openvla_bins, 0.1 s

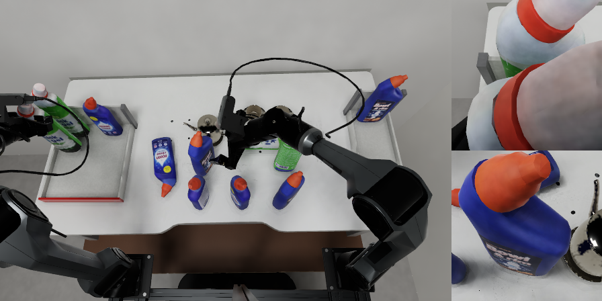R -21 -19 755, -67 17 72, 19 -91 38, 100. L -529 -85 760, 0 -36 93, 100 0 0, 67. Camera 862, -3 -41 -91

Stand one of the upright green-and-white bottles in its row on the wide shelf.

119 130 139 128 128 128 255 128 130 132 128 128 128 68
